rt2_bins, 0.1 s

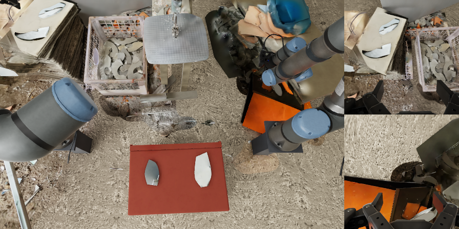R 411 -524 -370, 13 14 -98, 98 -18 11, 87. L 371 615 111, 47 1 -89, 0 -100 -1, 88. Camera -257 13 656, 36 -1 -93, 1 -100 1

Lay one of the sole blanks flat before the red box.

0 128 124 126 122 128 133 1 128 128 128 128 128 128 0
